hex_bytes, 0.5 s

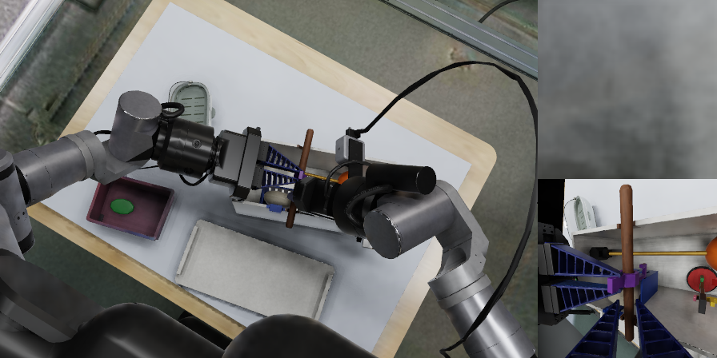R 48 970 164, -49 82 30, 82 55 -15, 22. L 47 956 198, 92 34 -18, 18 1 98, 14. Camera 1125, 0 98 20, 100 0 0

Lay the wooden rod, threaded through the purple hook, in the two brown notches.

82082C67D7F581D885C377FF7FB802800800800FFF
